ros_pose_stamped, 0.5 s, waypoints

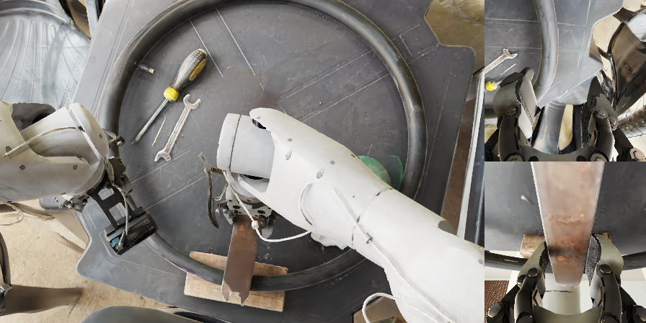R 331 0 70, -29 -4 -96, 13 -99 0, 47. L 291 234 153, -6 1 -100, -79 61 6, 59. Camera 221 -25 1073, 20 6 -98, 31 -95 0
right_pose: {position: {x: 0.3307, y: 0.0003, z: 0.0698}, orientation: {x: 0.987, y: 0.066, z: -0.147, w: 0.011}}
right_gripper: {position: 0.0465}
left_pose: {position: {x: 0.2908, y: 0.2344, z: 0.1530}, orientation: {x: 0.442, y: -0.896, z: -0.021, w: 0.025}}
left_gripper: {position: 0.0589}

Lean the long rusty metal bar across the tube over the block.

right_pose: {position: {x: 0.3221, y: 0.0018, z: 0.0599}, orientation: {x: 0.986, y: 0.070, z: -0.153, w: 0.009}}
right_gripper: {position: 0.0700}
left_pose: {position: {x: 0.2905, y: 0.2344, z: 0.1529}, orientation: {x: 0.442, y: -0.896, z: -0.021, w: 0.025}}
left_gripper: {position: 0.0599}
